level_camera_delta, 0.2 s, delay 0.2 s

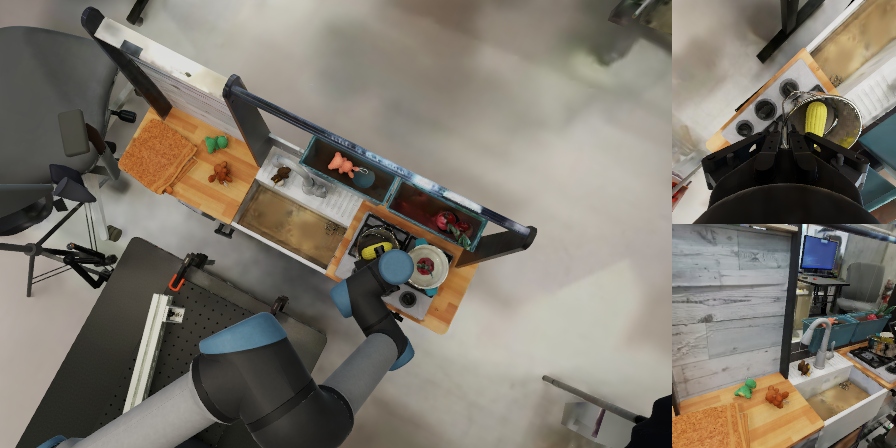R 127 1331 33, 0 100 0, -36 0 93, 6. Camera 1615, 0 99 12, 100 0 0

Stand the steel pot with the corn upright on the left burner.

R504510508499500498494
